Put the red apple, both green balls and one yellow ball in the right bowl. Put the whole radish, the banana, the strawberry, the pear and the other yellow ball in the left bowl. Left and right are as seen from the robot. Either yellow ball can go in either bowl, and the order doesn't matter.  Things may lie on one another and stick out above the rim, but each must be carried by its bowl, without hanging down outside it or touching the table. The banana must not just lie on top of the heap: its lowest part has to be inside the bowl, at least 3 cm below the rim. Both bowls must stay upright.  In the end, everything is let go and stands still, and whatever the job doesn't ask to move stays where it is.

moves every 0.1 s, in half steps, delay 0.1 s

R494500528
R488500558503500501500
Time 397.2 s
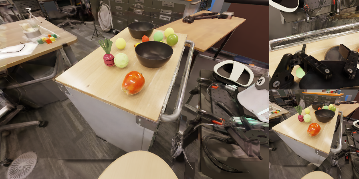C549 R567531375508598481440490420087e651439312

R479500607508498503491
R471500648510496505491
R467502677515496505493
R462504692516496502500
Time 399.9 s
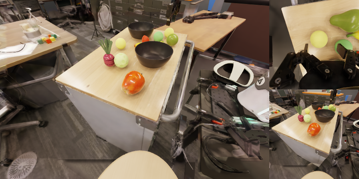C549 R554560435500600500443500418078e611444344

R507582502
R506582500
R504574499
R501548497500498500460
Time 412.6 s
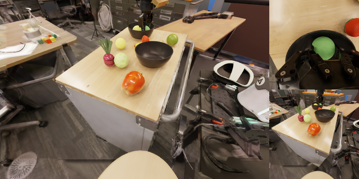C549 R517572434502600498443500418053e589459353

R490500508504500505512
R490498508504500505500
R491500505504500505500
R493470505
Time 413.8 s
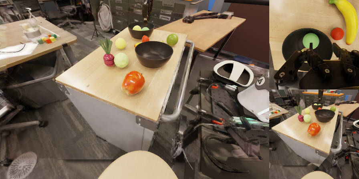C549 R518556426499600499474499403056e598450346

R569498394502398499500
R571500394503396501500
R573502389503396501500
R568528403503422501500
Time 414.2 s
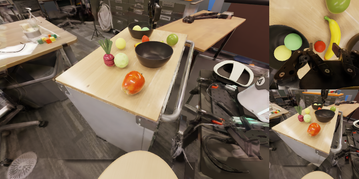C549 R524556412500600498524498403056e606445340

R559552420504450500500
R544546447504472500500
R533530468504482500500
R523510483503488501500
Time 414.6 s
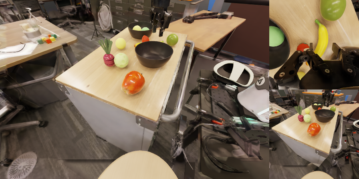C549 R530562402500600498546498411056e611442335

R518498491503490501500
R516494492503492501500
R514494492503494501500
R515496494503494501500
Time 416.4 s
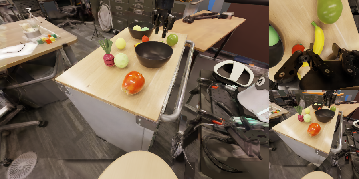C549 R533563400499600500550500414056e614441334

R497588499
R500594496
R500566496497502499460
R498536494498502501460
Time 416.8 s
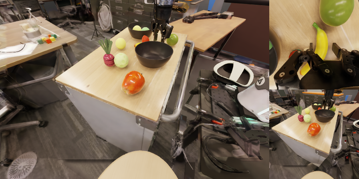C549 R533572400500600501551500414056e609443337

R498512494498502501460
R496498495499502503460
R498496494499502503466
R498496494499502503468
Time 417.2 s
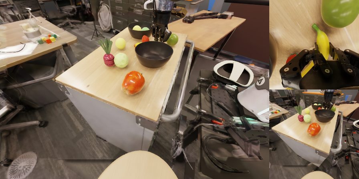C549 R533577400501600501551500414031e607444338

R497496493498502501468
R499498492498502501468
R499470492
R500444494
R501400487499504496490
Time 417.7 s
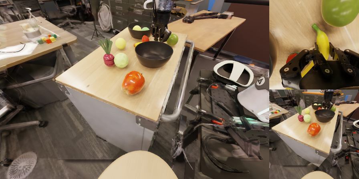C549 R532576400500600501551501414031e608443337

R507364478496508491490
R510340460497516480490
R515332445499522468490
R520356413503528458490
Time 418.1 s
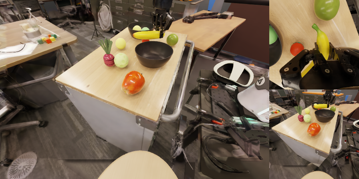C549 R532559396503600498547497412031e614440333

R521382387505532451490
R523432365508534448490
R526468355512534446490
R526506366513530450490
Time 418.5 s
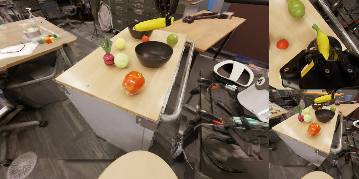C549 R533542377523597495532488406031e618439327

R525530381514526454490
R519554422512520465490
R515572456511514472490
R515556488508510482490
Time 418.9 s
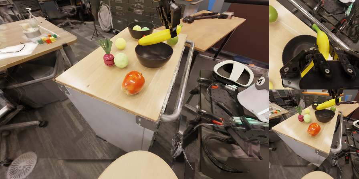C549 R535546356539592495520486403031e614439325

R513534506508506488490
R506514515508504493490
R504502516507504497490
R502500516507502497490
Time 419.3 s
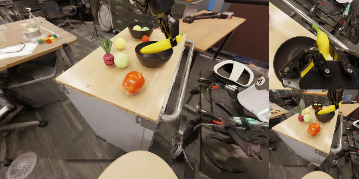C549 R537552354544589494516485402031e610440326

R502500516507502497490
R501500515507502497490
R502500510
R500500506
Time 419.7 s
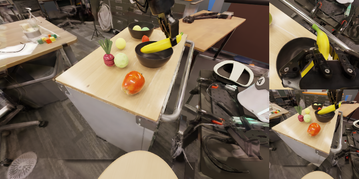C549 R537552355545589496515487402031e610440326

hold
hold
hold
hold
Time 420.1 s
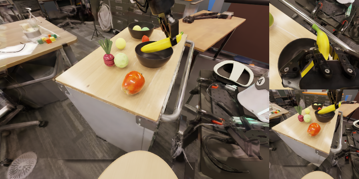C549 R537552356545589497515489402031e610441326

R497522499
R499544498
R500554500
R504558499
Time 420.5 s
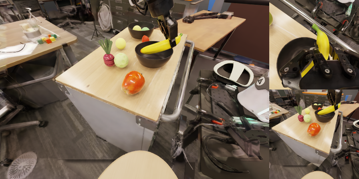C549 R537554356545589496515489402031e609441327

R506542498500500500514
R506524498501500502514
R506510498501500502514
R506502500501500502508
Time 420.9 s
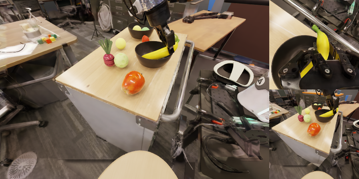C549 R536560356546588496515488402041e606442328

R506502500
R506502500
R497472499
R491442499
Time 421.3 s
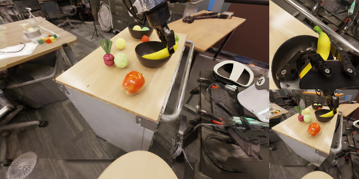C549 R536560356546589496515488402045e606442328

R478414532507514508500
R470394563515530511500
R466410596522552517519
R466434618527568520519
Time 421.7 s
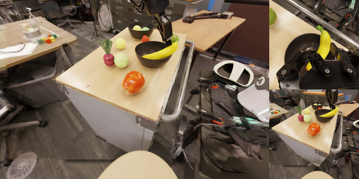C549 R533553359542591498510493401045e608441328

R466462624526578522516
R459484623527582526506
R454498616523586527500
R450504611520588529500
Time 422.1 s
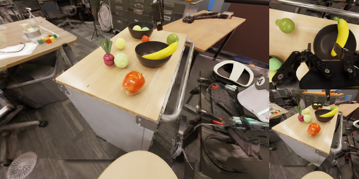C549 R528544380527596499468508405064e611441330

R446516611515588528500
R442526612510590531500
R443552609505588530500
R445574607503584529500
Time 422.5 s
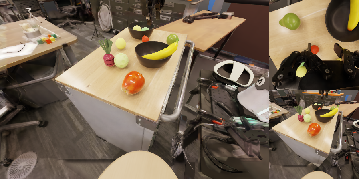C549 R522546398511599501429509430064e609442334

R457590578499560520500
R466600552498538511500
R473572525496520506500
R478540509495510504500
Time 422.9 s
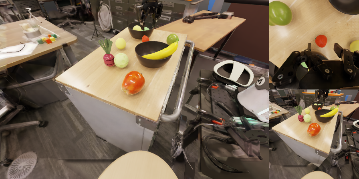C549 R518559410502600502411502454064e603446340

R482512503497506503500
R484496502497504503500
R485494501497504503500
R489496500
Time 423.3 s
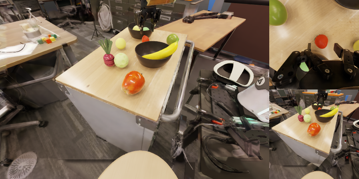C549 R517562411501600502410502456064e601447341

R493500498
R496502500
R497504499
hold
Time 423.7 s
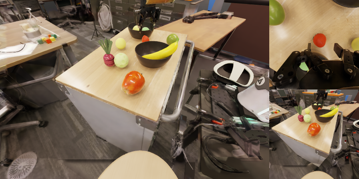C549 R515562411500600501409500457064e601447341

hold
hold
hold
R504498499
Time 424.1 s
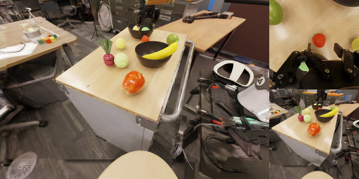C549 R515562411500600500409500458064e600448342

R504498499
R504498499
hold
hold
